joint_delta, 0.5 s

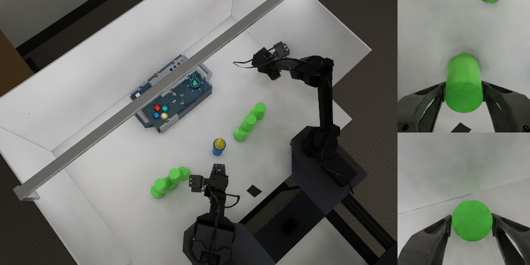R joints -5 35 15 -49 59 134, 382 -460 59, -16 -62 -76, -97 26 -1, 50. L joints -53 3 57 1 29 -98, 140 115 60, 1 -1 -100, 71 -70 1, 50. Camera 120 227 1275, 19 -16 -97, -64 -77 0

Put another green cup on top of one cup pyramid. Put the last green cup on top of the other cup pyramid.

R501466502514523472459 L505421483498597503458
